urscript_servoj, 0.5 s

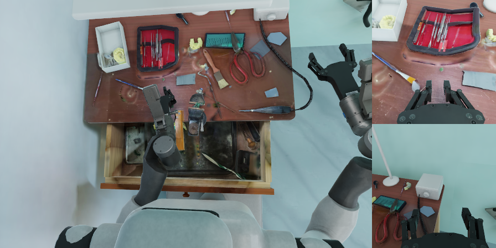R joints -6 18 30 -124 12 47 39, 467 -328 225, 93 26 -25, 27 -96 -1, 72. L joints 15 5 28 -119 -21 35 51, 425 154 41, 83 21 -52, 25 -97 0, 21. Camera 170 -70 973, 15 14 -98, 2 -99 -14
servoj([-0.1129, 0.3105, 0.5287, -2.1697, 0.2129, 0.8213, 0.6787]) # right
rq_move(0) # right
servoj([0.2552, 0.0792, 0.4872, -2.0744, -0.3728, 0.6050, 0.8958]) # left
rq_move(182) # left

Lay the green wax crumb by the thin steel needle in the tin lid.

servoj([0.1213, 0.0984, 0.4757, -1.9742, -0.4849, 0.6273, 0.9214]) # left
rq_move(180) # left
